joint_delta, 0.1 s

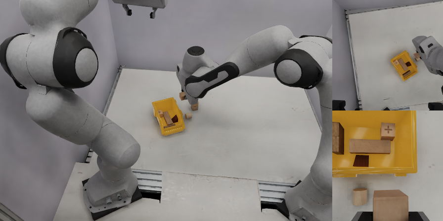R joints -11 34 11 -105 -13 148 -14, 455 134 141, 12 11 -99, 89 42 16, 30. L joints 24 -24 20 -111 8 88 39, 425 319 562, 0 -1 -100, -15 -99 1, 78. Camera -434 123 993, 67 8 -74, 11 -99 0

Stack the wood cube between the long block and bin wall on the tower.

R443472520459526506439490
